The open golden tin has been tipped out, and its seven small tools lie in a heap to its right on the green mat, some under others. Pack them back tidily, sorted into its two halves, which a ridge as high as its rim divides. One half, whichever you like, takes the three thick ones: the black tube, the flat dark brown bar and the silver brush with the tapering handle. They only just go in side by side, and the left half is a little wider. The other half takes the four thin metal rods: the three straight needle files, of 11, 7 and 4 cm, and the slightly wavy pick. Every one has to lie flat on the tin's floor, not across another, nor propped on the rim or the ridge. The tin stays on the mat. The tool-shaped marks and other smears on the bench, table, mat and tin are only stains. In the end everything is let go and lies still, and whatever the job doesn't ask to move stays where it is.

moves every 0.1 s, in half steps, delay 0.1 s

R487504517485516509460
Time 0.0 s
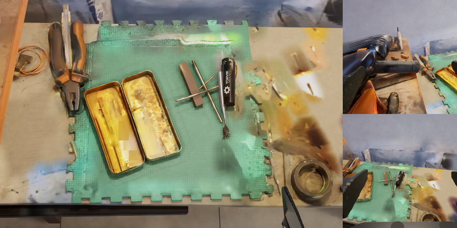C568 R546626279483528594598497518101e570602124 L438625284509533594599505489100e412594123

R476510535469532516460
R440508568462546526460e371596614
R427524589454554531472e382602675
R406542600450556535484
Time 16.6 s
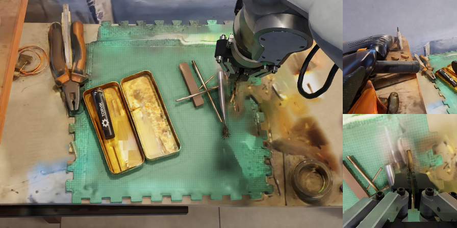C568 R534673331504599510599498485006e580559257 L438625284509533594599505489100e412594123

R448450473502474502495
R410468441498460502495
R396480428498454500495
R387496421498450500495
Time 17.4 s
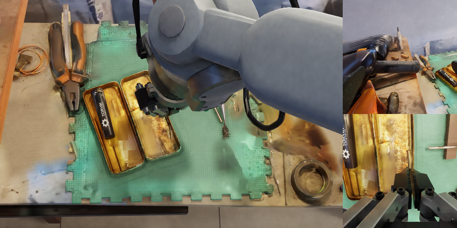C568 R504670309497600509592499539006e576554259 L438625284509533594599505489100e412594123

R498500496502494498495
R506496506
hold
hold
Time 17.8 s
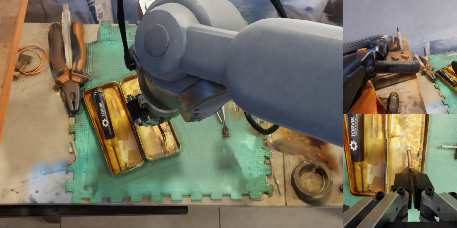C568 R504670309497599510592498540006e574552260 L438625284509533594599505489100e412594123

hold
R498506500
R496514500
R496526498
R498530500e474492508
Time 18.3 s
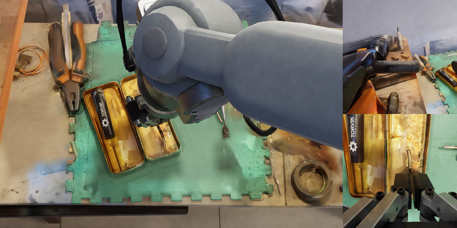C568 R503672309497599510592498540006e573552260 L438625284509533594599505489100e412594123

R502524500e475482510
R506512506
R504504506
hold
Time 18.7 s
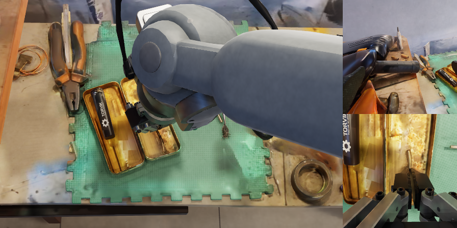C568 R503675309498599510592498540006e570551261 L438625284509533594599505489100e412594123

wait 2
R500500500500498500514
R500500500498498500505
hold
Re494490502
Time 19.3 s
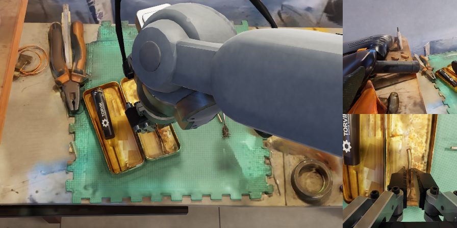C568 R503676309497600509591499541011e570551261 L438625284509533594599505489100e412594123

Re494490502
hold
hold
hold
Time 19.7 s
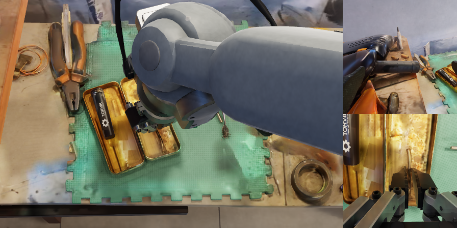C568 R503676309497600509591499541011e569550262 L438625284509533594599505489100e412594123

hold
R500476502502500500512
R500454502502500500512
R519450511502508502509
R535456518502516502500
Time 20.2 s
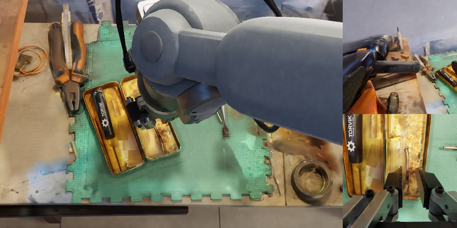C568 R506668311498599510593498537022e573545261 L438625284509533594599505489100e412594123

R570470532504522500500e540466494
R585478541504524502500e543470489
R599492544506528500500
R595502542506528500500
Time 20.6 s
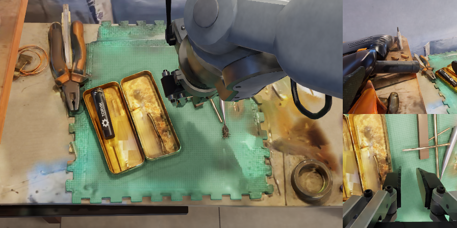C568 R521665319499599514598498519022e580542260 L438625284509533594599505489100e412594123

R566508528504524500500
R547512519502522500500
R520510507500510500500
R508504504
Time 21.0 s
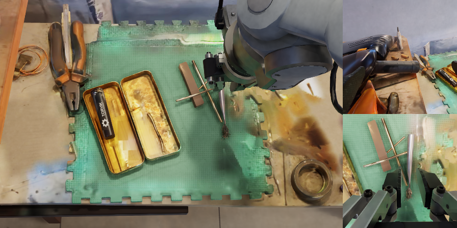C568 R529667322501599516600498508022e584542258 L438625284509533594599505489100e412594123

hold
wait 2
R500516502500502500494
R500530506502502500494
R500538506
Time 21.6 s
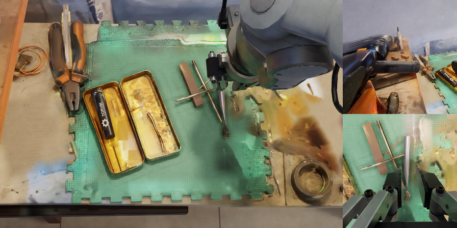C568 R529670323500599517600498508017e583545258 L438625284509533594599505489100e412594123

R500538504
R502530504
R502524504
R502516504
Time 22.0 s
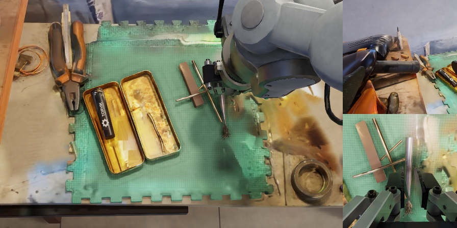C568 R529675324500599517600498507017e581548259 L438625284509533594599505489100e412594123

R502512500
R500506500
hold
hold
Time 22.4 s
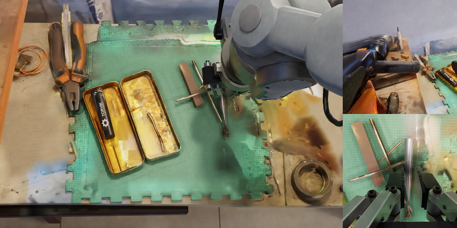C568 R529676324501599517600498507017e580549259 L438625284509533594599505489100e412594123

hold
hold
R500502498500500500484
R500502498500500500484
R500500500500500500491
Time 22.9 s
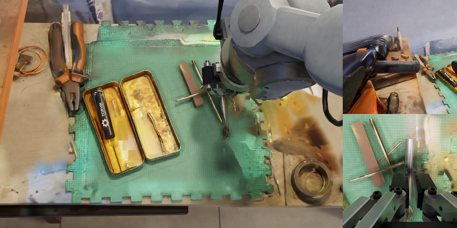C568 R529676324501599517600498507009e580549259 L438625284509533594599505489100e412594123

R500500500500500500492
R500500498500500500492
R500500498500500500492
R500480500
R502460500
R470448496500490500492
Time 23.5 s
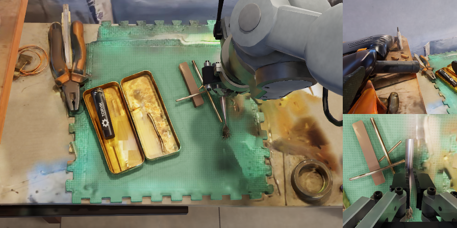C568 R529673324501599517600498507009e580548259 L438625284509533594599505489100e412594123

R433450490500482502492
R385464481500474502492
R364476476500470500492
R356492473498468500492
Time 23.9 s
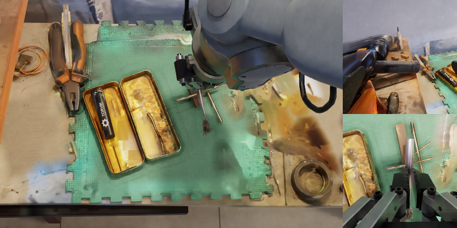C568 R511666320498599516597498523009e574544261 L438625284509533594599505489100e412594123

R364500478500470500492
R401510488500476500492e438526506
R429516490500478502492e454524503
R472510500500490502492
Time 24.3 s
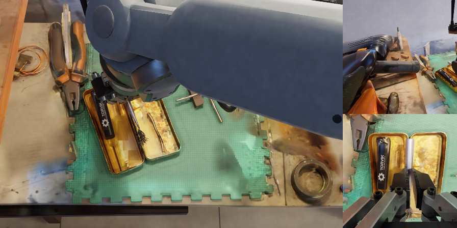C568 R489668317494599515590499543009e561547263 L438625284509533594599505489100e412594123

R494502500
hold
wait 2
R502508502500494498492
R502518504500488498492
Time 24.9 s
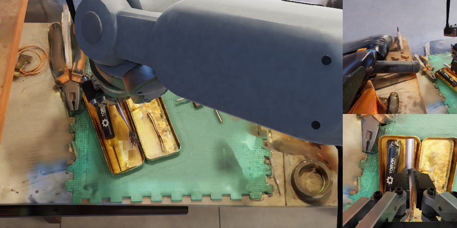C568 R489669317495599515589498545009e559548263 L438625284509533594599505489100e412594123

R500528502500492500492
R502536500
R500530500
R498520498
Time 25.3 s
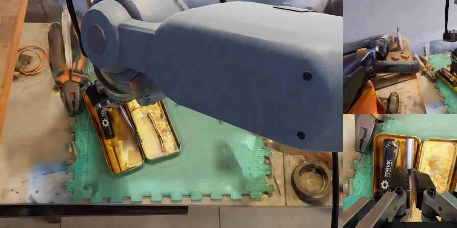C568 R490674317494599515588498548009e557551263 L438625284509533594599505489100e412594123

R498508500
R498504500e492494502
Re492492502
hold
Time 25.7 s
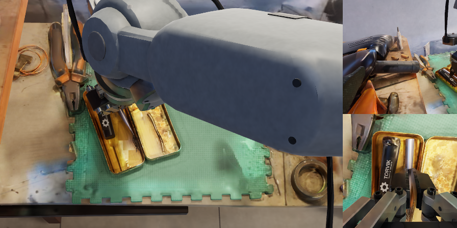C568 R490676317494599515588498548009e556551263 L438625284509533594599505489100e412594123

hold
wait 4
R500500500500500500514
R500498500
hold
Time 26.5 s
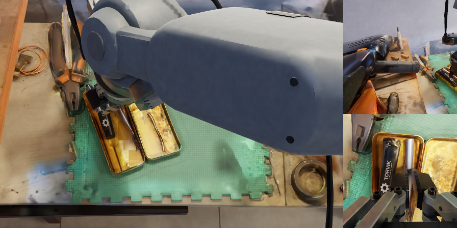C568 R489675317494599515588498548018e556551263 L438625284509533594599505489100e412594123

R500500500500498500494
R500502498500498500491
R502502498500500500493
R502500498
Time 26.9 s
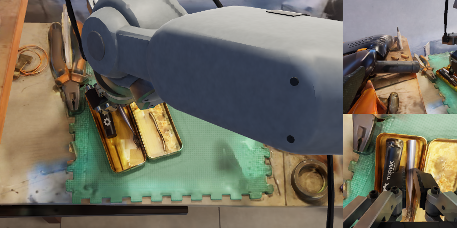C568 R489675317494599515588498548013e556550263 L438625284509533594599505489100e412594123

hold
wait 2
R502480500
R500458500
R506456504498522500500
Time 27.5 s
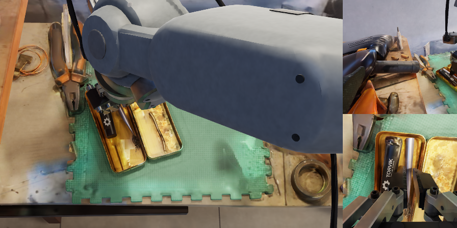C568 R490672317494599515588498548013e557549263 L438625284509533594599505489100e412594123

R514466503496544500500
R530476502496564502500
R540478506496576502500
R553484507496582502500e551556483
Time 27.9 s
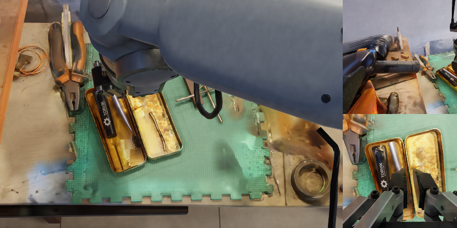C568 R497665320502599514600498498013e563551262 L438625284509533594599505489100e412594123

R555486507496588502500e551574477
R550496501492594508500
R544496505494592506500
R547500509496586502500e507554482
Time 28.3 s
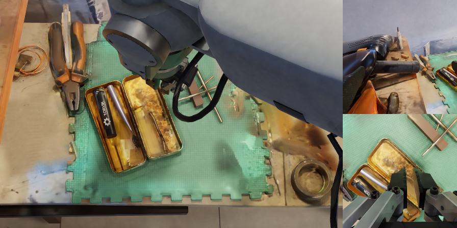C568 R507663323507599508578499437013e568560259 L438625284509533594599505489100e412594123

R540504506494582502500e501562480
R522510499494570506500
R516508503496560504500
R504506500498532502500e487526491
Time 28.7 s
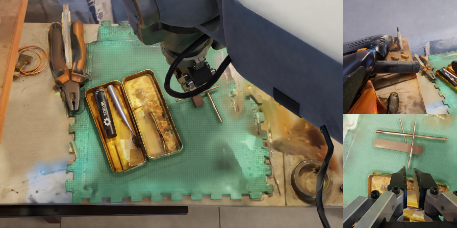C568 R512664325508600502543499410013e568567257 L438625284509533594599505489100e412594123

R500504500498508500500e494522492
R496504496
hold
hold
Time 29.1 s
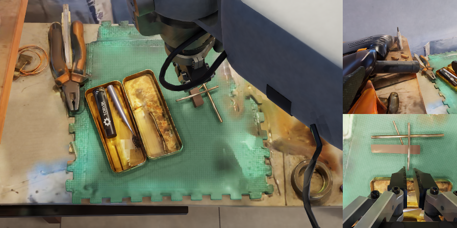C568 R512664325508600501540498408013e567570256 L438625284509533594599505489100e412594123

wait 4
R500516498
R504532498500500502500
R506540498e493542482
R506538500e489544481
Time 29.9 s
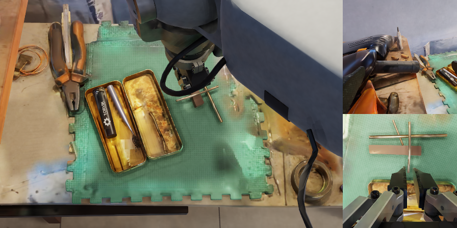C568 R513670326508600502540498409013e566573255 L438625284509533594599505489100e412594123

R496532494
R498522498
R502514502
R500510502
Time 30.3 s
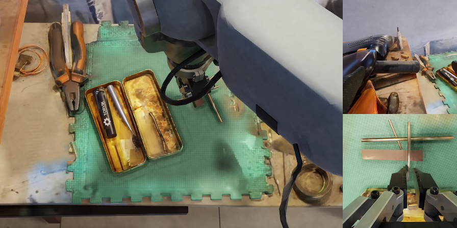C568 R513674325507600501540498408013e564577253 L438625284509533594599505489100e412594123

R498504502e496514492
Re498514492
R496502496
hold
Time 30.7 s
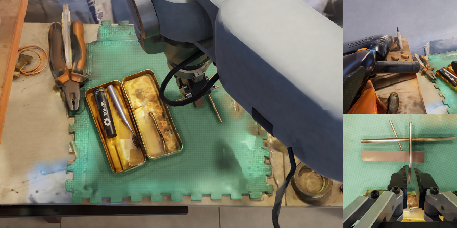C568 R513674325507600501540498408013e563579252 L438625284509533594599505489100e412594123

hold
hold
hold
R500500500500500500488
R500500500500500500488
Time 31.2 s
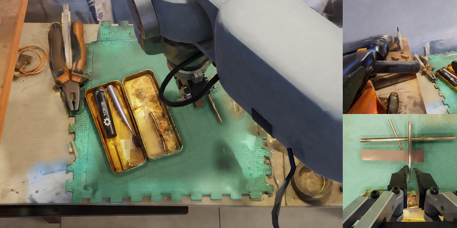C568 R513675325507600501540498408007e563579252 L438625284509533594599505489100e412594123

R500500500500500500494
hold
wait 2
R500484500
R500468500
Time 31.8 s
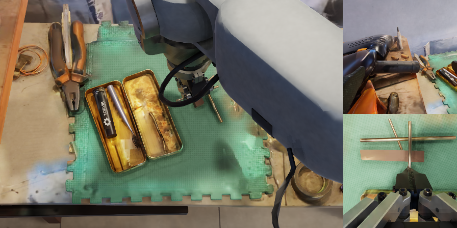C568 R513673325507600500540498408003e565578252 L438625284509533594599505489100e412594123

R496464498502480500498
R487472491502458502498
R480484473502438500498
R476488465502426500498
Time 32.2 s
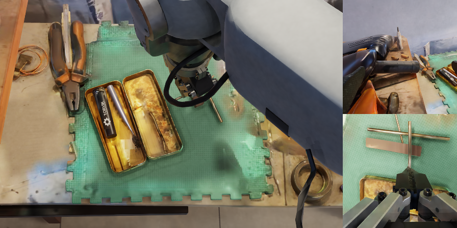C568 R510668320506600504568499426003e570576252 L438625284509533594599505489100e412594123

R467492456502418500498
R465496454502414498498
R465502452502412498498
R469504456502412500498
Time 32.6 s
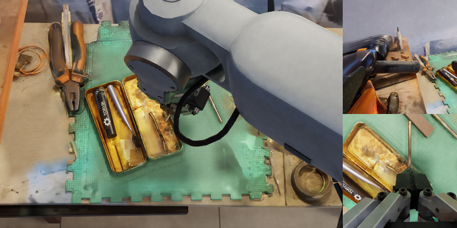C568 R505668311503600507596499472003e576574251 L438625284509533594599505489100e412594123

R480506463502418500498
R484506469502424498498
R487506477500434498498
R491506485500444500498e493396543
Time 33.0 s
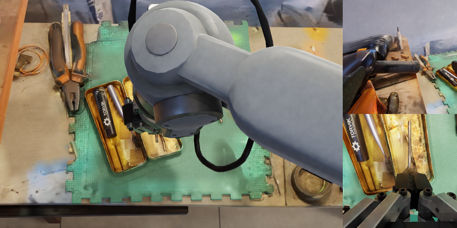C568 R501670303497600508595501531003e579567254 L438625284509533594599505489100e412594123

R504502498502470498498
R518498507504490494498
R504500500
hold
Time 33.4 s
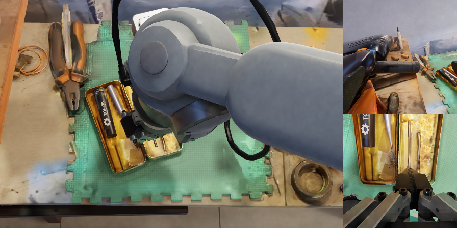C568 R502670303498600509592499539003e578559257 L438625284509533594599505489100e412594123

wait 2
R502510502500502500498
R502518504500504500498
R502526502e479488509
R500530500e475482514
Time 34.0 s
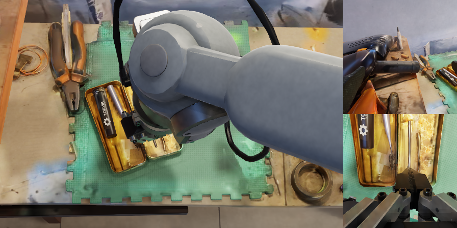C568 R502672303497600509593500538003e577559257 L438625284509533594599505489100e412594123

R506522504
R508516506
R502508504
R500504500e488488507
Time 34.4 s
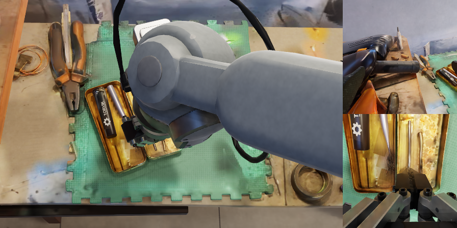C568 R502676304498600509593499538003e575557259 L438625284509533594599505489100e412594123

Re490488507
R502500504
hold
hold
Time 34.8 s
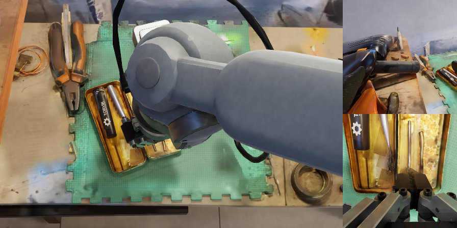C568 R502676304498600509593499538003e574556259 L438625284509533594599505489100e412594123

R502500500500500498514
R502500500500500498507
hold
Re494486504
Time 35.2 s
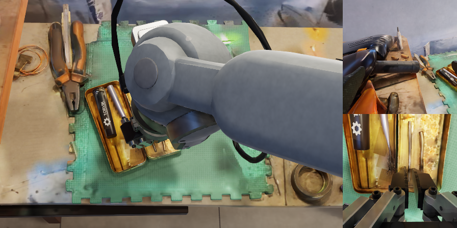C568 R502676303498600509593498538009e574555259 L438625284509533594599505489100e412594123

Re494486504
R500498504
hold
hold
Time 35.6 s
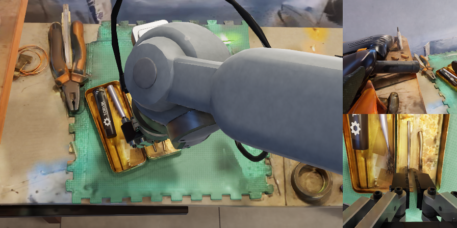C568 R502675304499600509593498538009e574553260 L438625284509533594599505489100e412594123

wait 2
R500478500
R500454500
R518446529504500504500
R533450556508500506500
R562468590512502503500e520458501
